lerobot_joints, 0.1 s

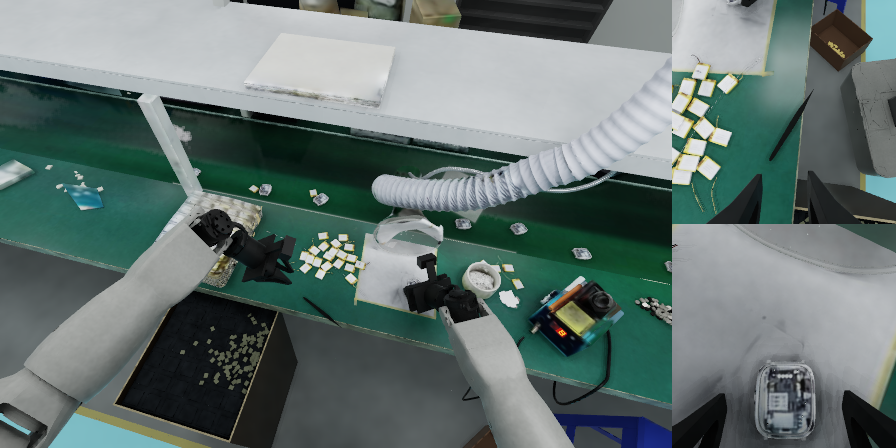R joints 3 -13 13 86 -5 -40 9, 564 -170 26, 61 21 -76, 32 -95 0, 72. L joints 20 43 -35 -90 -2 10 74, 515 167 173, -8 -64 -77, -99 13 0, 28. Torso joints -205. Base. Camera 160 57 860, 59 0 -80, 1 -100 1
{"right_j1.pos": 3.0, "right_j2.pos": -12.8, "right_j3.pos": 12.7, "right_j4.pos": 86.3, "right_j5.pos": -4.8, "right_j6.pos": -40.0, "right_j7.pos": 9.2, "right_grip.pos": 80, "left_j1.pos": 19.6, "left_j2.pos": 43.0, "left_j3.pos": -35.4, "left_j4.pos": -90.4, "left_j5.pos": -2.3, "left_j6.pos": 9.9, "left_j7.pos": 73.9, "left_grip.pos": 31, "t1.pos": -205.0, "forward.pos": 0.0, "left.pos": 0.0, "turn_left.pos": 0.0}

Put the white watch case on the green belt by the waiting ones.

{"right_j1.pos": 2.8, "right_j2.pos": -12.5, "right_j3.pos": 12.7, "right_j4.pos": 85.3, "right_j5.pos": -4.8, "right_j6.pos": -39.2, "right_j7.pos": 9.2, "right_grip.pos": 81, "left_j1.pos": 19.6, "left_j2.pos": 43.0, "left_j3.pos": -35.4, "left_j4.pos": -90.4, "left_j5.pos": -2.3, "left_j6.pos": 9.9, "left_j7.pos": 73.9, "left_grip.pos": 31, "t1.pos": -205.0, "forward.pos": -0.2, "left.pos": -0.1, "turn_left.pos": 0.0}
